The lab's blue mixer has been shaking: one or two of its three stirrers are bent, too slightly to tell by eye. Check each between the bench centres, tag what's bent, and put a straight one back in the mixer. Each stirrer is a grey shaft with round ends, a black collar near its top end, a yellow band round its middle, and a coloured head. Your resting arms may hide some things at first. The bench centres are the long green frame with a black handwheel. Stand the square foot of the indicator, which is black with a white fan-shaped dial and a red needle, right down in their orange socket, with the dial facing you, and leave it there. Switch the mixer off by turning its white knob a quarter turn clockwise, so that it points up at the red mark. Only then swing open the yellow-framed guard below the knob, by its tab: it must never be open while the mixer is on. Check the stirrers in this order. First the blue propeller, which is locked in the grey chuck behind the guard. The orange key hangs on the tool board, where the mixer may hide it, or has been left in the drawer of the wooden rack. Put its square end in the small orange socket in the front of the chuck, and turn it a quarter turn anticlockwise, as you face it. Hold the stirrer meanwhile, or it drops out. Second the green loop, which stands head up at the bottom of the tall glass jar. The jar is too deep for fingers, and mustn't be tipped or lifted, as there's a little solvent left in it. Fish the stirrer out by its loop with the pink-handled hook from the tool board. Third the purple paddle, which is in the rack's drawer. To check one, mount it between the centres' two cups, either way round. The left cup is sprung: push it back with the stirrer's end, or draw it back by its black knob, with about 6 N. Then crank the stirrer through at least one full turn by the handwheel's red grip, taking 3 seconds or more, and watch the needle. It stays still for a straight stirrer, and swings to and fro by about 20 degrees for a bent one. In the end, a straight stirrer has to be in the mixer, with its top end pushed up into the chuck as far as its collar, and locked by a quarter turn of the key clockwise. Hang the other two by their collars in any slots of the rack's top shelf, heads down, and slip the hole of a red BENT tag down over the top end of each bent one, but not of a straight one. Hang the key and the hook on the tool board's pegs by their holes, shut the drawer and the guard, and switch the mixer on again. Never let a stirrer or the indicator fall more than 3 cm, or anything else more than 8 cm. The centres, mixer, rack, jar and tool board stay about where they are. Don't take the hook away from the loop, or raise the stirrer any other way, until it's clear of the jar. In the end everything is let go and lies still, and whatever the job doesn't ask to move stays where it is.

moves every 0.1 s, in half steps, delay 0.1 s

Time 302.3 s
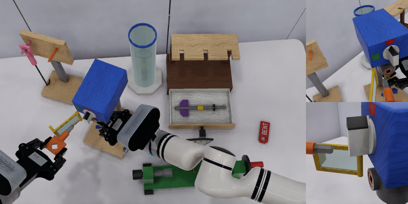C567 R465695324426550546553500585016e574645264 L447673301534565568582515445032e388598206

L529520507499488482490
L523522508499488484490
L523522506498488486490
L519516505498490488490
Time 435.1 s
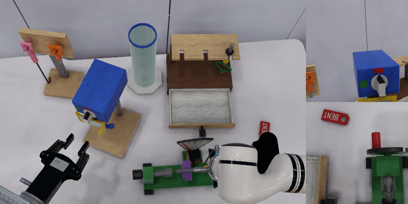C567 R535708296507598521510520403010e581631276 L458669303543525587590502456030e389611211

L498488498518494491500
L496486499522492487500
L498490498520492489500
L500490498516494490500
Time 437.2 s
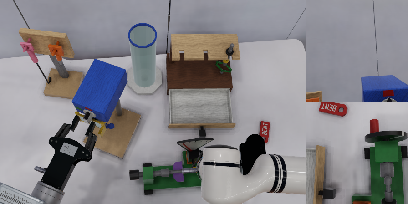C567 R529710296508598521509520402010e576633276 L461665313537500593593501463030e398629213

R484514499499498520491 L509500518
R494516499498500524491 L506498511500500500477
R496514499498502524491 L503498505500500500477
R496508499499502516491 L502498502500500500486
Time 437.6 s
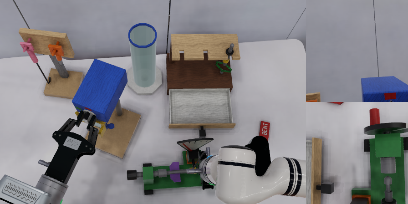C567 R528712296496598520507520402010e582634273 L463665316537500593593501463016e399631215

R500502500501500508491
R504500501
R504498501
R502498502 L500498502483500457504
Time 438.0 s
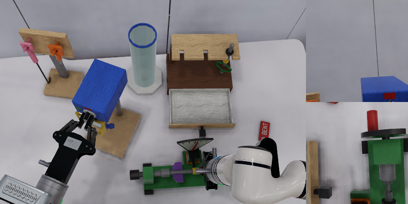C567 R530713296492598520506520402010e588635270 L463665316537500593593501463010e399630216

R502498502 L500498502465500415490
L500498502464500409490
L500498502464500409504e494488534
L500498502462500409500e494488534
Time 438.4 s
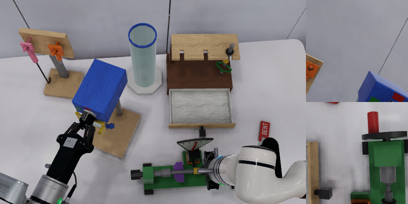C567 R530713296491598520506520402010e589635270 L463665316537500593574440470010e398630218

L499498504462500409490
L499498504463500407490
L499498504463500407504
L499500504480500450500
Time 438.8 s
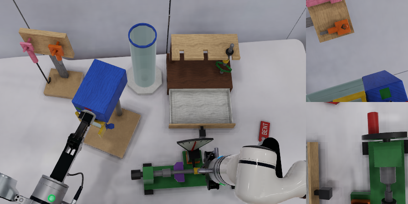C567 R530713296491598520506520402010e589635270 L463665316537500593513401495010e397628222

L497500504497500493490
hold
L499500504500500500504
hold
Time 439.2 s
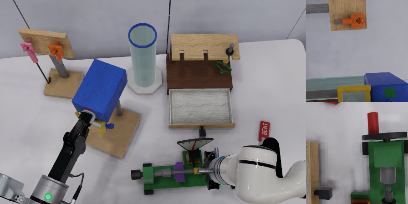C567 R530713296491598520506520402010e589635270 L463665316537500593500400500010e397628223

L497500504500500500490
L497500504
L499500504500500502504
R498500500500500502519 L499500504500500502521
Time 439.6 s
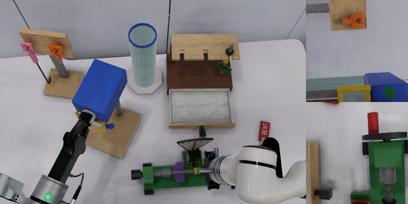C567 R530713296491598520506520402009e589635270 L463665316538500593500400500010e397628223

R498500500500500502519 L497500504500500500520
R502500498500500500514 L500500502500500500514
R509502495
R507502497
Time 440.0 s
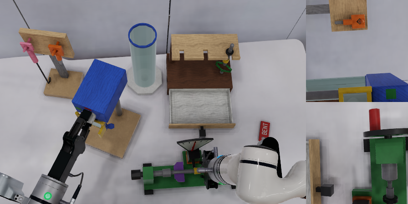C567 R529713296490597520506521402027e590635270 L463665316537500593501400500029e397628223

R502502498
hold
R503488496 L496500487
R505474493 L490500474
R522462500499498508500 L479502452
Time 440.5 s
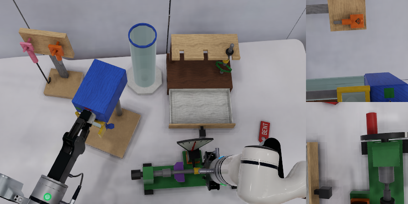C567 R530712295490598520505520402027e591634269 L463665315538500593501400500029e397627222

R544460505500496514500 L472502439
R548476506501500508500 L477502454
R552484504498500512500 L484502471
R558480507499496520500 L488500476
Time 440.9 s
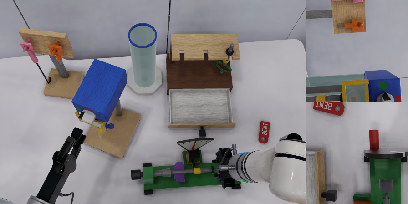C567 R536705296482596519507520402027e602629265 L459665305538500593501400500029e395625217

R572484508499500516500 L489502478
R571484501497500520500 L494502487
R571482501496498526500 L497502495
R568490503495502517500
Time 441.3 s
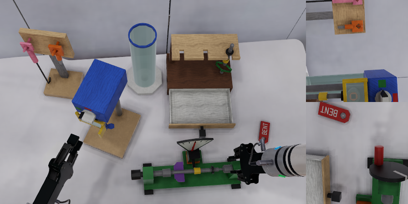C567 R548700297465592517509521403027e617622252 L458665302538500593501400500029e395624215

R564500502495502517500
R560502506498498524500
R546506503495504515500
R522522504497506508500
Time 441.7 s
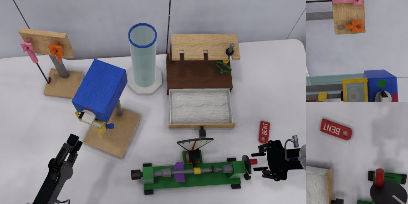C567 R560700298453587514508521402027e624618241 L457665302538500593500400500029e395624215

R511530510
R511532510499502504500
R505526509
R503522507499500504500
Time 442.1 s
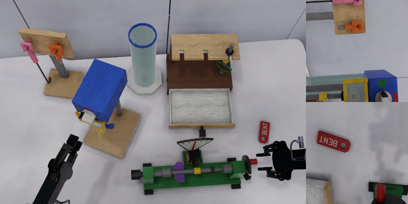C567 R564706299451586514507520402027e623621240 L457665302537500593500400500029e395624215

R499512506
R499508506
R499510506
R499512506
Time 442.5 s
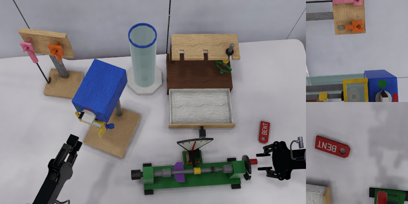C567 R565709300450585514506520402027e621623240 L457665302537500593501400500029e395624215

R499512506
R499512508
R499508506
R497502504e494512497
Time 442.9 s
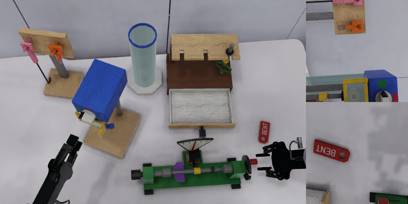C567 R565711301449585514506520402027e620625241 L457665302537500593501400500029e395624215

R497500504e494510497
hold
hold
hold
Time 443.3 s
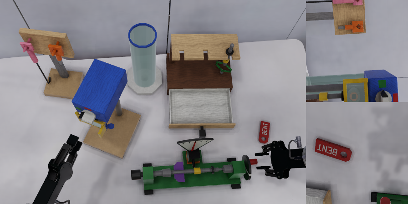C567 R565711301449585514507520402027e620626241 L457665302537500593501400500029e395624215

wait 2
R491512503
R485526506
R477530506500500502500
R476528508
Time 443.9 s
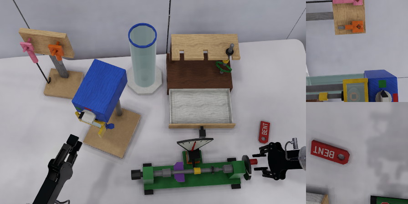C567 R563715301449585514506520402027e618628241 L457665302537500593501400500029e395624215

R485516506502500502483
R491502505502500500483
R498498502500500500489
R498498502500500500495
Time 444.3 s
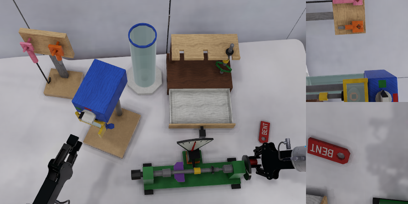C567 R561718302449585514506520402015e616630242 L457665302537500593501400500029e395624215

R498498502500500500495
R498500502500500500495
R499504496500500500505
R500510490
R499510484
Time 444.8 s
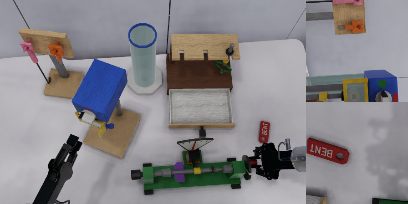C567 R561718302449585514506520402015e616630242 L457665302537500593501400500029e395624215

R499508480
R500504478
R500502476
R500498478
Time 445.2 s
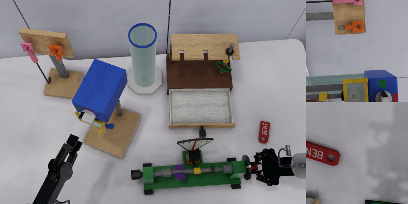C567 R561720298449585515506520402015e617631238 L457665302537500593501400500029e395624215

R500494478
R499490480
R499488482
R500484486
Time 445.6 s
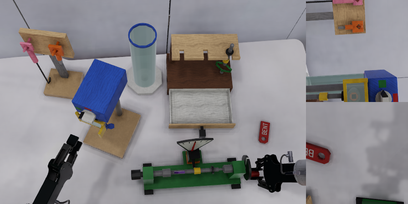C567 R562718294449585514506520402015e619630235 L457665302537500593501400500029e395624215

R500482488
R499480492e504498487
R499478494e504498488
R498480500
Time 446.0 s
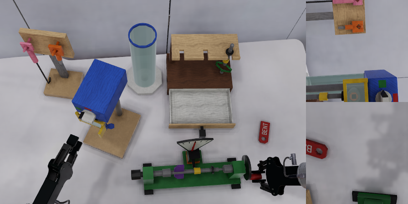C567 R562715292449585514506520402015e620628233 L457665302537500593501400500029e395624215

R498480502
R497480506
R498480510
R498482514
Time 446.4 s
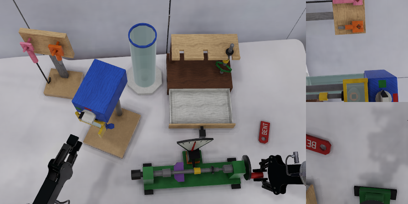C567 R562711293449585514506520402015e621627233 L457665302537500593501400500029e395624215

R497484516
R497488518
R497490518
R497492516
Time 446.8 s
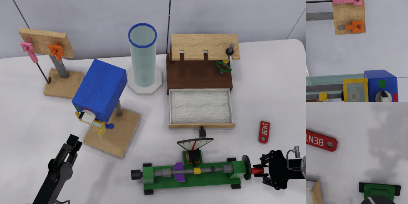C567 R562708295449585514506519402015e621626235 L457665302537500593501400500029e395624215

R498496512
R499498504
hold
hold
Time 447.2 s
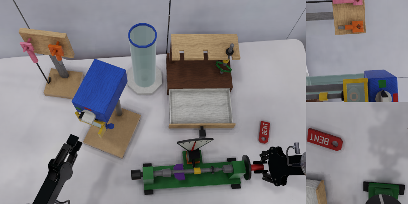C567 R562708297449585514506520402015e621625236 L457665302537500593501400500029e395624215

hold
R496500510
R497498518
R496502522
